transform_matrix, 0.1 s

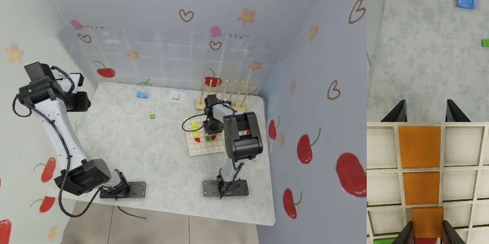R 282 -203 22, 7 -9 -99, 13 -99 10, 24. L 260 331 325, 51 1 -86, 1 -100 -1, 34. Camera -168 -46 914, 50 0 -87, -1 -100 -1
right matrix: 0.989 0.127 0.072 0.282 0.133 -0.987 -0.092 -0.203 0.059 0.100 -0.993 0.022; gripper: 0.024
left matrix: 0.860 0.010 0.511 0.260 0.004 -1.000 0.012 0.331 0.511 -0.008 -0.860 0.325; gripper: 0.034

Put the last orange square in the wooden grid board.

right matrix: 0.989 0.124 0.084 0.283 0.132 -0.987 -0.091 -0.196 0.072 0.101 -0.992 0.023; gripper: 0.018
left matrix: 0.860 0.009 0.510 0.260 0.004 -1.000 0.011 0.331 0.510 -0.007 -0.860 0.325; gripper: 0.033
